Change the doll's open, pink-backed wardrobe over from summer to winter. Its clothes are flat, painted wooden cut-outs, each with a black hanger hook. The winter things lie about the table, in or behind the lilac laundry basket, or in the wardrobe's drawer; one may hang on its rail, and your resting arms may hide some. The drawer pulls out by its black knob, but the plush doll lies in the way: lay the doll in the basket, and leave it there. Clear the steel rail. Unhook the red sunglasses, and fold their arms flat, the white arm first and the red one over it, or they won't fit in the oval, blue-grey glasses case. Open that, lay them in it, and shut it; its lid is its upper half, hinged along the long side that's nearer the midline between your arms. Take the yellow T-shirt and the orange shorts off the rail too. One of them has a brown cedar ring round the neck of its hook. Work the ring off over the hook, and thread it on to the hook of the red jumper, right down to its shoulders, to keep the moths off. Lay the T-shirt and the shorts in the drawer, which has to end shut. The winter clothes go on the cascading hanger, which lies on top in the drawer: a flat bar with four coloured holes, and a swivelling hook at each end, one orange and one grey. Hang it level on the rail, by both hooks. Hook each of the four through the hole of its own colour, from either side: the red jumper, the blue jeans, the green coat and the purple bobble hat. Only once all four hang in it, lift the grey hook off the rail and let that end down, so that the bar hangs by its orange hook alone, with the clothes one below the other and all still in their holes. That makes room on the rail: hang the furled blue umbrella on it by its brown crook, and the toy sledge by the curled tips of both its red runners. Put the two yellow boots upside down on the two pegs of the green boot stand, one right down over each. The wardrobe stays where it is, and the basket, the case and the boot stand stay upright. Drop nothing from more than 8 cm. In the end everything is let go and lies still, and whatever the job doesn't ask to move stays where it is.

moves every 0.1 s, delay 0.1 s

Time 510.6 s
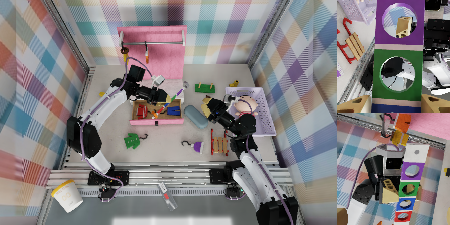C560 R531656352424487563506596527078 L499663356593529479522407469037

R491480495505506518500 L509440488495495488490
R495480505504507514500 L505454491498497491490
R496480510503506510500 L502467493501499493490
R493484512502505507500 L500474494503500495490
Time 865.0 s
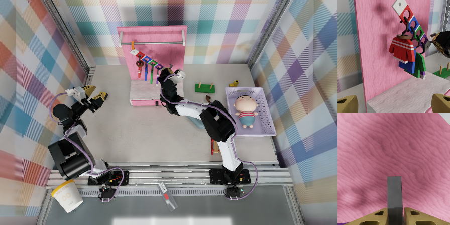C560 R496675418505497600563577499010 L415666376563492577577500436057

R473530504499493523500
R472527504499494523500
R470526503499494523500
R469526502498495523500
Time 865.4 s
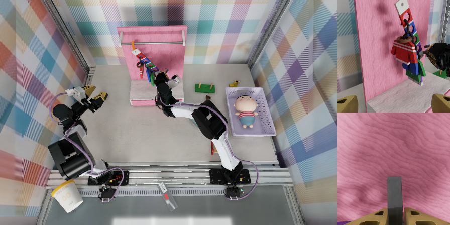C560 R489683420502498600545589501010 L415666376563492577577500436057

R478520500498496516500
R480518499498497515500
R481516499498497514500
R479517500498497514500
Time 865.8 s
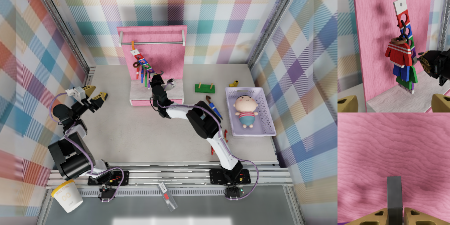C560 R482687421500497600529596502010 L415666376563492577577500436057

R483515499498497510500
R485514498498498508500
R486513498498498507500
R486513498498498507500
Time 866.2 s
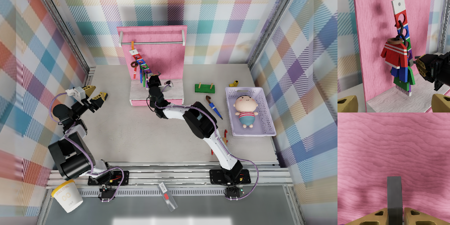C560 R478689421500497600518598503010 L415666376563492577577500436057

R486514498497497506500
R485513498497497506500
R485514498497497505500
R485514497497497504500
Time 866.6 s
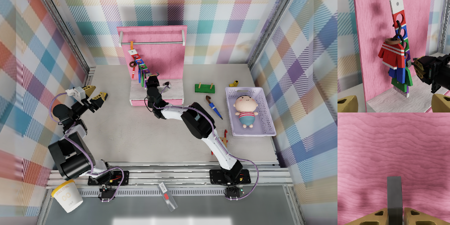C560 R476690421500496600511599504010 L415666376563492577577500436057

R488515497497497502500
R490514497497497500500
R491513497497497499500
R491513497497497498500
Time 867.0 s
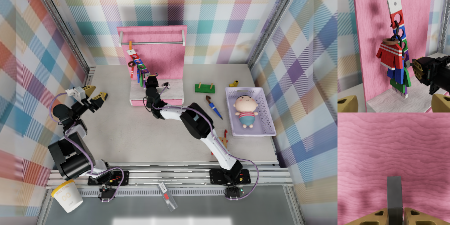C560 R475690421501496600507600504010 L415666376563492577577500436057

R491513497497496498500
R491513498497496498500
R491513498497496498500
R491513498497496498500
R491513498497496498500
R491513498497496498500
R492513498497497498500
R493511498497497498500
R494509498497497498500
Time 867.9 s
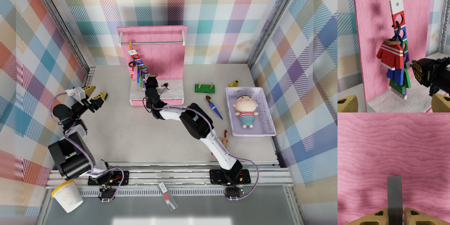C560 R474691421501497600506600503010 L415666376563492577577500436057

R495508499498498498500
R496508499498498497500
R496507499498498497500
R496507499498498497500
R496507499498498497500
R496507500498498497500
R496507500498498497500
R496507499498498497500
R497507500498498497500
R497507500498498497500
R497507500498498497500
R497507500498498497500
R497507500498498497516
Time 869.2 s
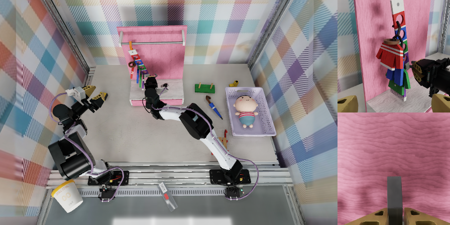C560 R473692420500497600506600503010 L415666376563492577577500436057

R497507500498498497516
R498506500498499498510
R499505500
R500504500
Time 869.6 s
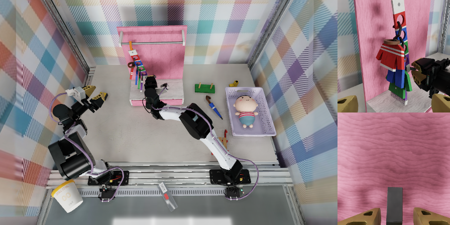C560 R473693420499498600507600502025 L415666376563492577577500436057

R500503500
R500503500
R500502500
R500502499
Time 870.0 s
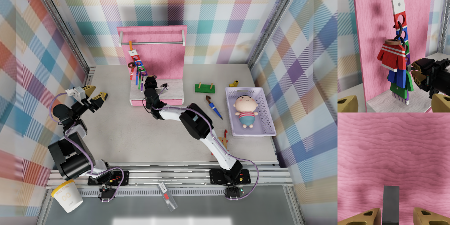C560 R473693420499499600507600501025 L415666376563492577577500436057

R500502500
R500502500
hold
hold
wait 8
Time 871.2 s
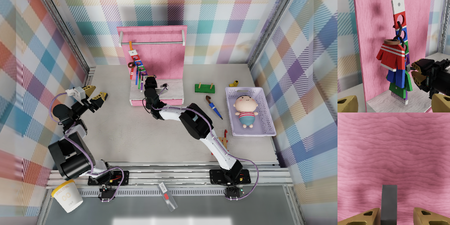C560 R473693420499499600508600501025 L415666376563492577577500436057

hold
R500501491499499498500
R500502483498497497500
R505503469495494493500
R510497459494492490500
R513491464495494490500
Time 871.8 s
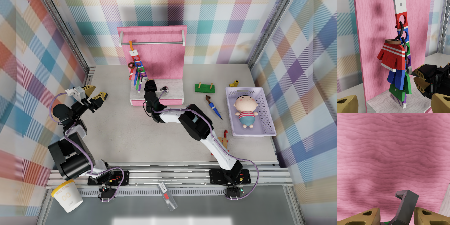C560 R472697413493503600512599498026 L415666376563492577577500436057

R521495477494492486500
R529500487493490481500
R537504490492488476500
R542509494491488473500
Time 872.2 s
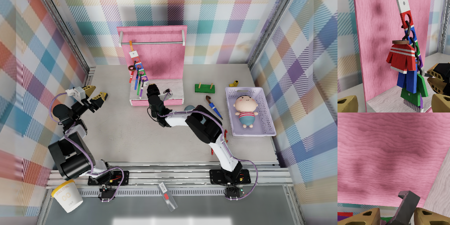C560 R477694406483508598521598495026 L415666376563492577577500436057

R544515496489487471519
R543521493488486469519
R542521491488485469510
R540508490491485473500
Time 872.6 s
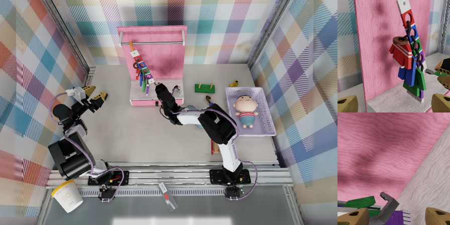C560 R490702405476527593547587487044 L415666376563492577577500436057

R539495490493484476500
R539490490495484477500
R540493490494484477500
R541498489494484476500
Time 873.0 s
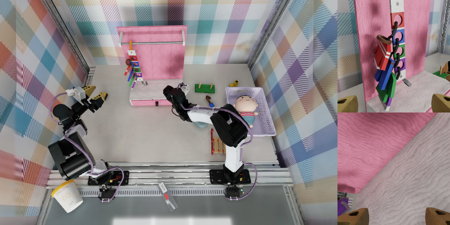C560 R499702404470540587564576487044 L415666376563492577577500436057

R541502487493484476500
R541503486493483475500
R541502485493483476500
R542500485493483476500
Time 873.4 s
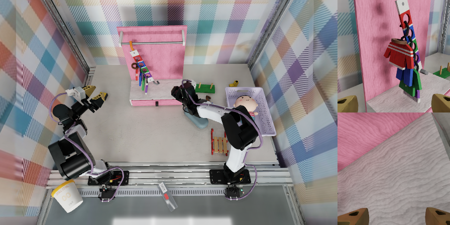C560 R512706402469557576582556491044 L415666376563492577577500436057

R541498486494483476500
R540494488494483477500
R539489491496482478500
R539485492496482478500
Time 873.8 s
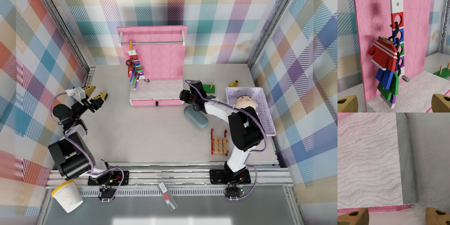C560 R524711399473572564593536499044 L415666376563492577577500436057

R540485491497482478500
R540486490496482478500
R541488489496482478500
R541489490495483478500
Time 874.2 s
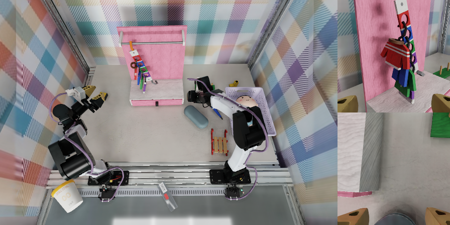C560 R535712397480582553598517511044 L415666376563492577577500436057

R542491490495483477500
R543493490494483477500
R545498489493483476500
R547502489492484474500
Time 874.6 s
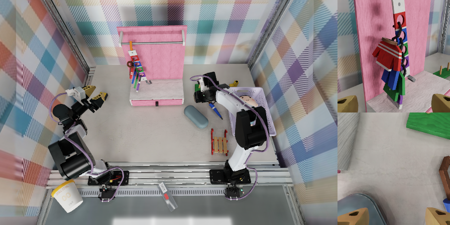C560 R545711395487588545596500527044 L415666376563492577577500436057

R548506490491484474500
R546508490491485474500
R538505492493489479500
R529507495494492484500
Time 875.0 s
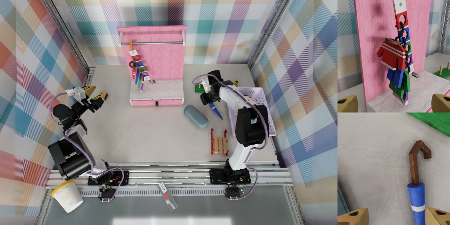C560 R556714393500593536590485541044 L415666376563492577577500436057

R522508498495495489500
R519510500495497491500
R518509499496499492500
R517505500497500493500
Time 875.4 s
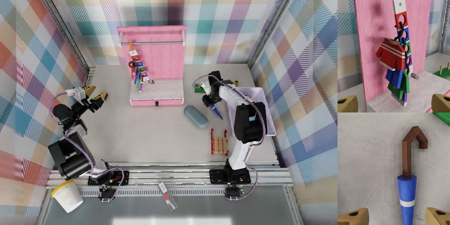C560 R558718393503595532587482546044 L415666376563492577577500436057

R516503500497500494500
R516502501498500494500
R516503500498500494500
R516504499497500494500
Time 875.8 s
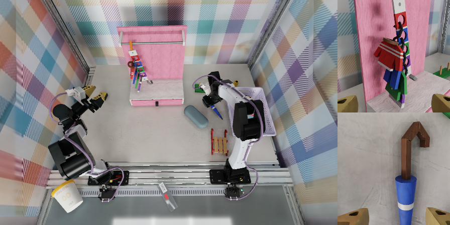C560 R559721393505596528586481547044 L415666376563492577577500436057

R515501499498500495500
R514498500499501495500
R514495499500501496500
R513495499500501496500
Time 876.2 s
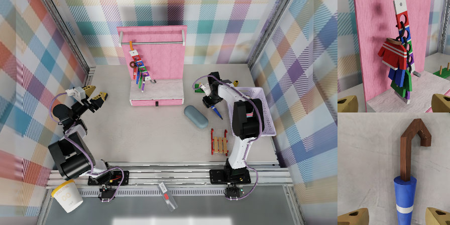C560 R560722393506596527586481548044 L415666376563492577577500436057

R513495499500501496500
R512495499500501496500
R512495499500501496500
R512495499500501496500
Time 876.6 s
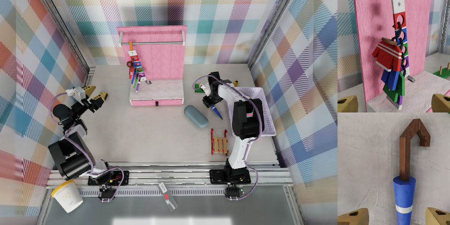C560 R560722393506596527586481548044 L415666376563492577577500436057

R512495499500501496500
R512495499500501496500
R511496499500500496500
R508496500
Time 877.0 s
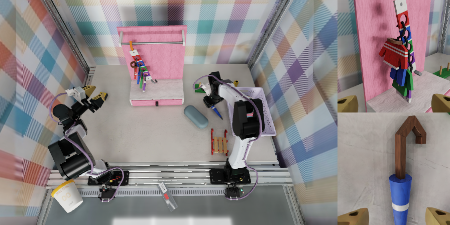C560 R562722393508596527586479547044 L415666376563492577577500436057

R504496500
R501496500
R501497500
R501497500
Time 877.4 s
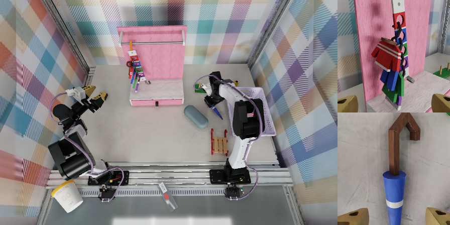C560 R563722393509596527585478548044 L415666376563492577577500436057

R500497500
R500497500
R500497500
R500497500
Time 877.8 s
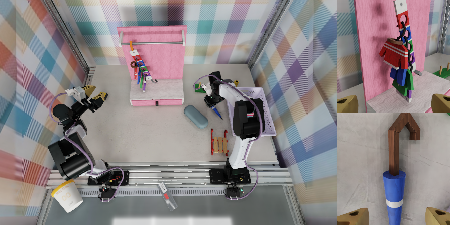C560 R563722393510596527585478548044 L415666376563492577577500436057

R500497500
R500497500
R500497500
R500497500
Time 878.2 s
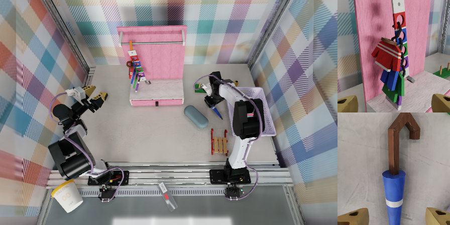C560 R563722393510596527585478548044 L415666376563492577577500436057

R500497500
R500497500
R500498500
R500498500
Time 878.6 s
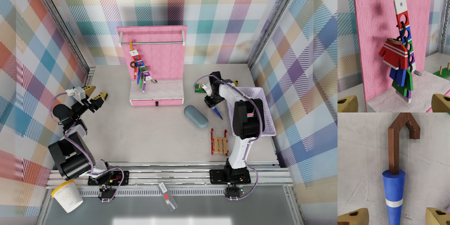C560 R563722393510596527585478548044 L415666376563492577577500436057

R502508501498501500500
R504515502496501500500
R505519502495502499500
R505524501494502499500
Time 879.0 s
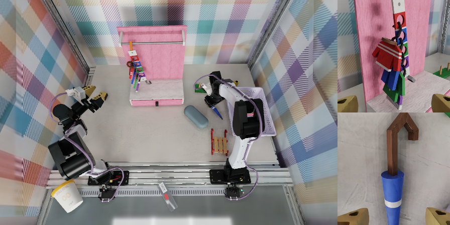C560 R563722394510596527585478547044 L415666376563492577577500436057

R504527499493501499500
R503521499495501500500
R502518500496501500500
R502517500496501500500
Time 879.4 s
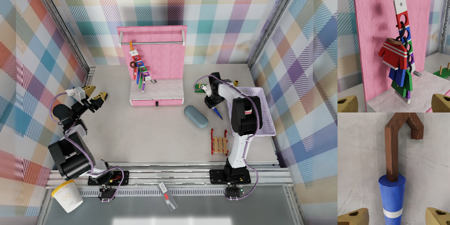C560 R565727394511597522585479548044 L415666376563492577577500436057

R501519501496501500500
R502520501495501500500
R502520500495501500500
R502520500495501500500
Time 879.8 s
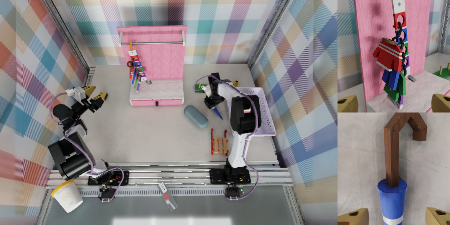C560 R565729394511597521586480548044 L415666376563492577577500436057

R501517499496501500500
R501515498496501500500
R501512498497501500500
R501511498497501500500
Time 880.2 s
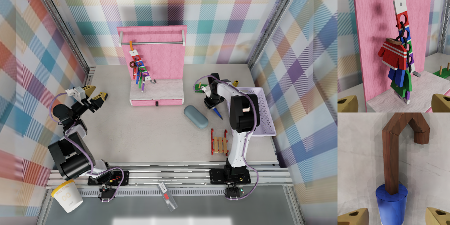C560 R565731395511597519586480548044 L415666376563492577577500436057

R501512497497501500500
R501512497497501500500
R501512497497501500500
R501512497497501500500
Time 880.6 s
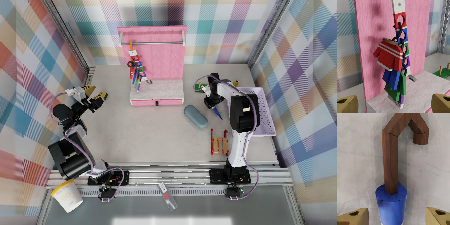C560 R565731395511597519586480548044 L415666376563492577577500436057

R501512497497501500500
R501511498
R501507498
R500503500
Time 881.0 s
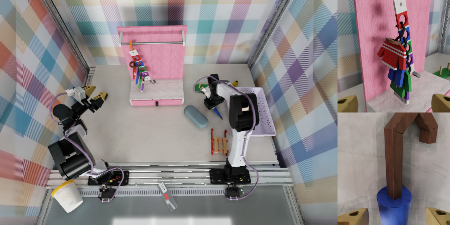C560 R565733394512598517586481548044 L415666376563492577577500437057

hold
R500503500
R500505500499500500500
R500505500
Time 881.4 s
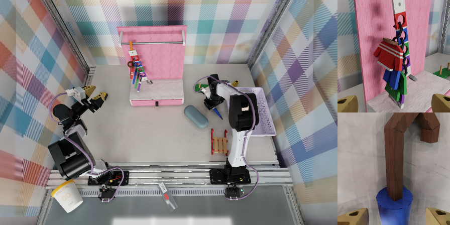C560 R565734394512598517586481548044 L415666376563492577577500437057

R500504500
R500502501500500500460
R500500501500500500460
R500500501500500500478
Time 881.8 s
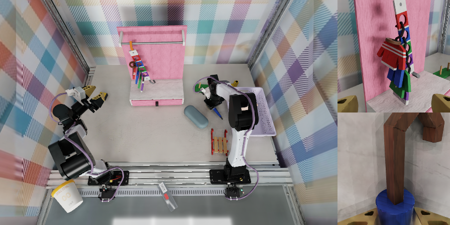C560 R565735394512598516586482548023 L415666376563492577577500437057

R499501501500500501478
R499501501500500501478
hold
hold
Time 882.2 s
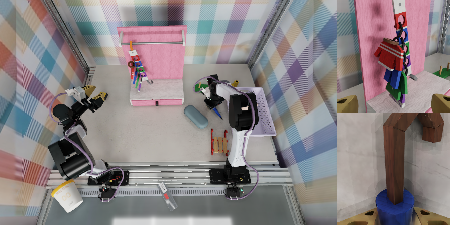C560 R565735394512598516586482548023 L415666376563492577577500437057

hold
hold
hold
hold
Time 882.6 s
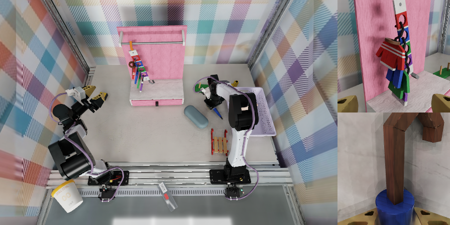C560 R565735394512598516586482548023 L415666376563492577577500437057

hold
hold
R499486501
R499472500
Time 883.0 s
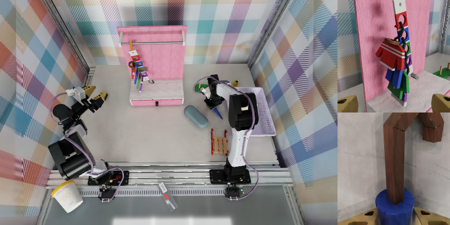C560 R565735394512598516586482548023 L415666376563492577577500437057

R494452498502499502490
R490438493503497504490
R479436488508494510490
R468437487513491515490
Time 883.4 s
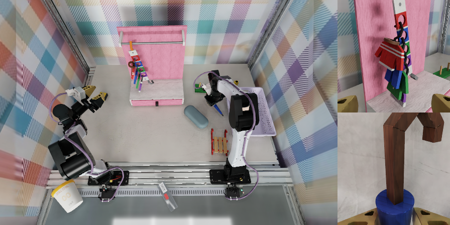C560 R564723396510598518586483548023 L415666376563492577577500437057

R461445486516489518490
R457458483515488519490
R453465486516486519490
R451464492518486520490
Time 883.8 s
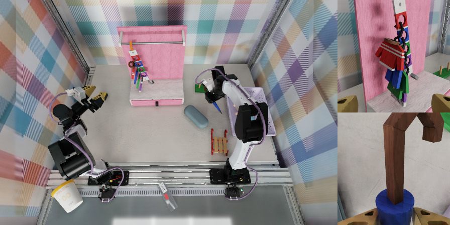C560 R555710391492595530584490553023 L415666376563492577577500437057

R451459496521486521490
R451454498523487522490
R452451499523486522490
R453449500523486523490
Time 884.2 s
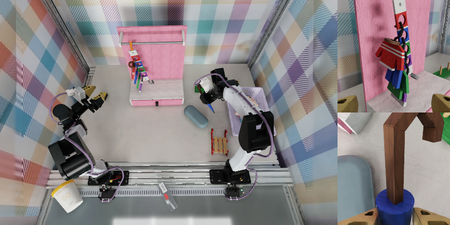C560 R544701389473587542579496561023 L415666376563492577577500437057

R454448501524486523490
R455447501524487523490
R455443501524487523490
R456439503524487523490
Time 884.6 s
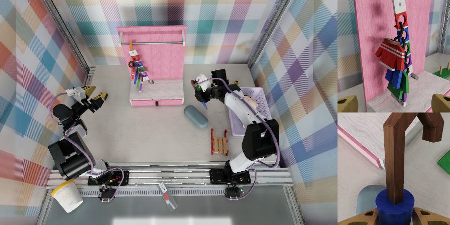C560 R533691390453572551573498569023 L415666376563492577577500437057

R458436503524486524490
R460434503524486524490
R461433503524486524490
R462430502525486524490
